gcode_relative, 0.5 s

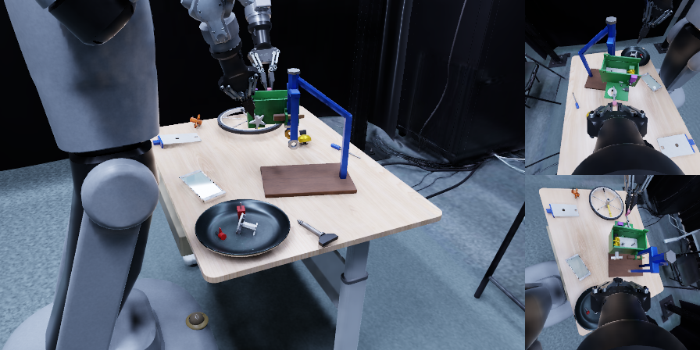R 328 24 224, 35 10 -93, 90 -29 31, 0. L 466 256 195, -6 -51 -86, -99 15 -2, 13. Camera -24 -905 628, 33 81 -49, 93 -38 -1

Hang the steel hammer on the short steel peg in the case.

T2 G91 G1 X-12.5 Y-5.6 Z-4.1 A0.0 B0.2 C-4.2 S0.0
